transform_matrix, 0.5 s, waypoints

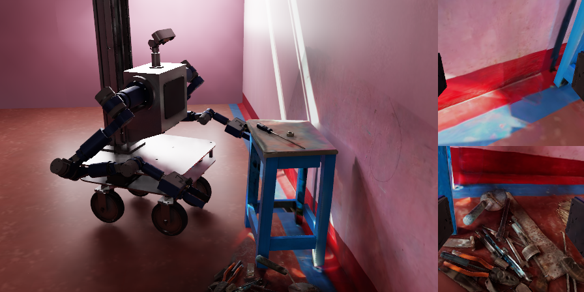R 391 -394 -189, 91 4 -42, 14 -97 22, 77. L 389 393 -188, 92 -1 -39, 0 -100 1, 86. Camera 948 -1737 567, -32 88 -34, 94 34 0
right matrix: 0.394 0.140 0.908 0.391 0.255 -0.966 0.038 -0.394 0.883 0.217 -0.417 -0.189; gripper: 0.077
left matrix: 0.388 -0.005 0.922 0.389 0.005 -1.000 -0.007 0.393 0.922 0.008 -0.388 -0.188; gripper: 0.086

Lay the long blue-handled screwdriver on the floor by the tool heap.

right matrix: 0.624 0.277 0.731 0.422 0.005 -0.937 0.350 -0.360 0.782 -0.214 -0.586 -0.149; gripper: 0.076
left matrix: 0.386 -0.005 0.923 0.390 0.006 -1.000 -0.008 0.392 0.923 0.008 -0.386 -0.186
